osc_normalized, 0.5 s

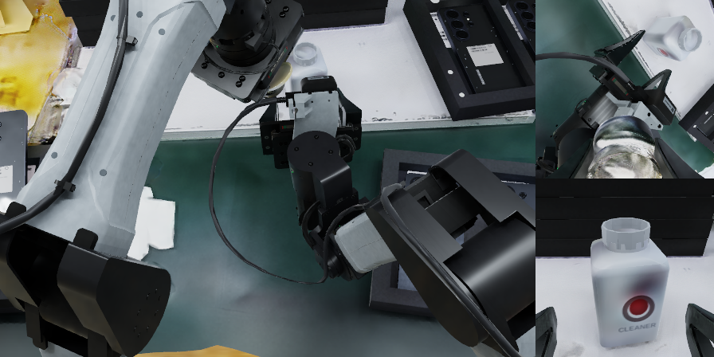R 508 21 76, 99 9 -13, 9 -100 -1, 83. L 411 64 254, 28 -11 -95, 80 -53 30, 36. Camera 0 17 764, 49 7 -87, 2 -100 -7

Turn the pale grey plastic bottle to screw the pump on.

[0.088, 0.003, -0.055, 0.002, 0.002, 0.104, -0.57, 0.000, 0.000, 0.000, 0.000, 0.000, 0.000, 0.48]
